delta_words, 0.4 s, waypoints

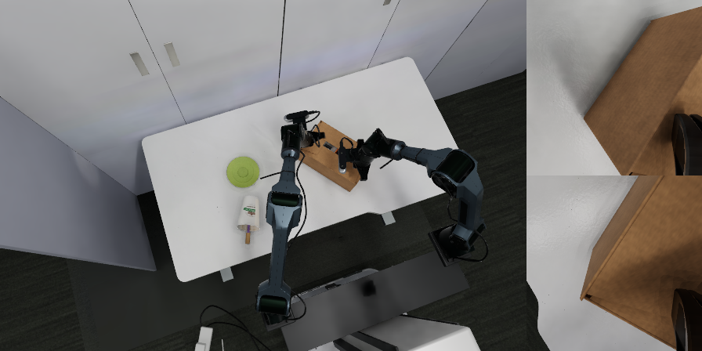R 335 1320 420, -2 100 1, -2 -1 100, 0. L 169 1328 517, 35 91 23, 93 -37 7, 0. Camera 1455, 0 96 28, 100 0 0

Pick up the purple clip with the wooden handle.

R right 16 up 27 away 40 tipaway 4 tipright 1 L left 4 down 8 near 1 tipleft 1
